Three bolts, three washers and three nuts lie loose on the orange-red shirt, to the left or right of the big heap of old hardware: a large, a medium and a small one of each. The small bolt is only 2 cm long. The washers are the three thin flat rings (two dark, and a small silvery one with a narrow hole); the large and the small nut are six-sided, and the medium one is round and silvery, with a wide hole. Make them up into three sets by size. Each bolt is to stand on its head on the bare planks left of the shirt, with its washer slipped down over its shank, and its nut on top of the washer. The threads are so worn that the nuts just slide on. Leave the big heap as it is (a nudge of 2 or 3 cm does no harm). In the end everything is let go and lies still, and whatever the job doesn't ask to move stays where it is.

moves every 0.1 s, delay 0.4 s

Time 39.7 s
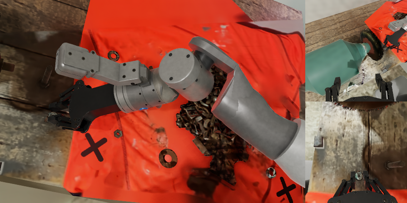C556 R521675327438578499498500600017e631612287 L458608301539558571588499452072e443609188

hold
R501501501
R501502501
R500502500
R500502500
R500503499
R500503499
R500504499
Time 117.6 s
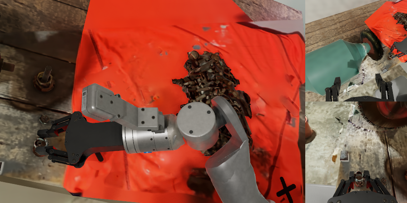C556 R518670312417555499498499600022e629651259 L458608301539558571588499452072e443609188

R503496501499498499500e501495506
R505495502e501494507
R504497503e501497504
R502499502
R502500501
R502500502
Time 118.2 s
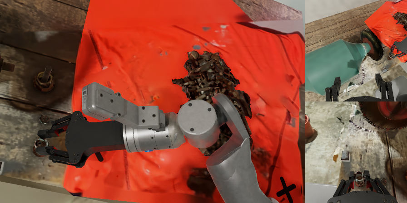C556 R518669312417556497496499600022e630650260 L458608301539558571588499452072e443609188

R501500501
R501500501
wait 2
R501502501
R501503501
R501504500
R500504500
R500506499e504497502
R500507499e504497502
R501508500
R499508500
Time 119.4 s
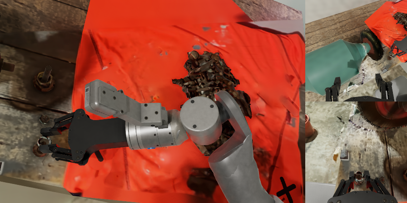C556 R519669313417556497496499600022e630650261 L458608301539558571588499452072e443609188

R499506499
R499507498
R499508498
R499508499
R499508499
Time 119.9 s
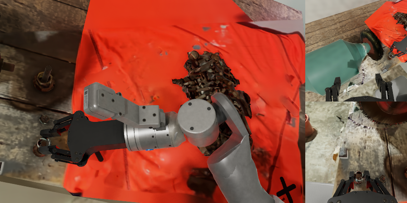C556 R519672313417556497496499600022e631649261 L458608301539558571588499452072e443609188

R499508499
R499507498
R499506498
R499506498
R499505498
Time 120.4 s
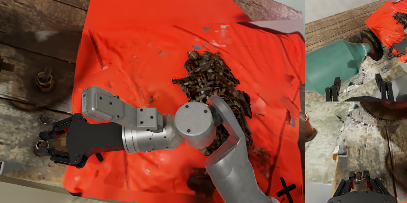C556 R519675313417556497496499600022e631650260 L458608301539558571588499452072e443609188

R499503498
R499502499500499500514
R499502499500499500513
R499501499500500499509
R498500498
